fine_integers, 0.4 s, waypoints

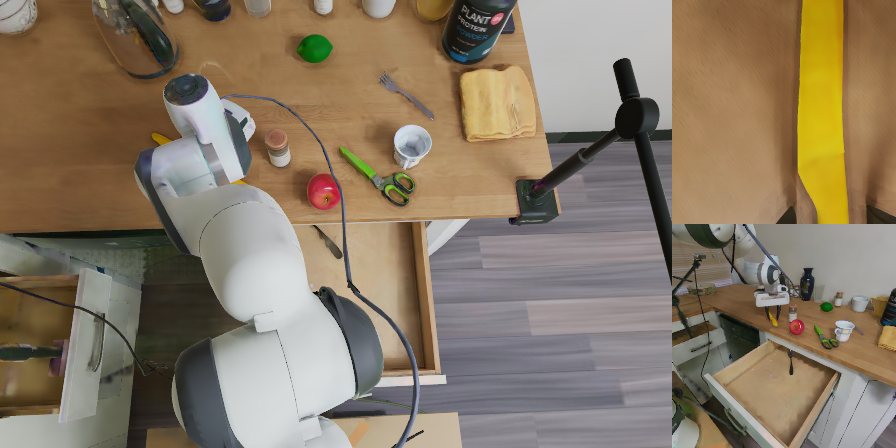R 640 177 554, -2 2 -100, 84 -54 -2, 43. Camera 241 -32 1456, 30 -3 -95, -4 -100 2
63955,17743,55363,-27350,-14975,118,4324

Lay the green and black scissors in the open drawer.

63787,16307,64051,-27293,-15008,195,4384
